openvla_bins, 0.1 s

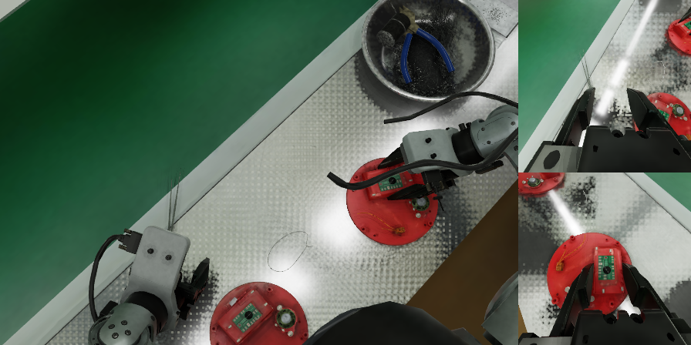R 182 11 750, -70 36 61, -20 -93 31, 39. L -91 106 673, 27 -39 88, 94 32 -15, 47. Camera 729, 0 -32 -95

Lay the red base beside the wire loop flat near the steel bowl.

128 128 128 128 128 128 0 127 126 129 127 126 124 143
